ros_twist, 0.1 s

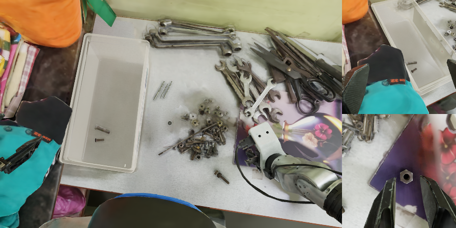R 217 -198 34, 35 22 -91, 54 -84 0, 24. L 158 279 263, 74 -33 -59, -37 -93 5, 82. Camera 98 -2 722, 26 4 -96, 14 -99 0

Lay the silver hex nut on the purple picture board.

right_twist: {linear: {x: -0.005, y: 0.001, z: 0.056}, angular: {x: 0.00, y: 0.00, z: 0.00}}
right_gripper: {position: 0.024}
left_twist: {linear: {x: 0.000, y: 0.000, z: 0.000}, angular: {x: 0.00, y: 0.00, z: 0.00}}
left_gripper: {position: 0.082}
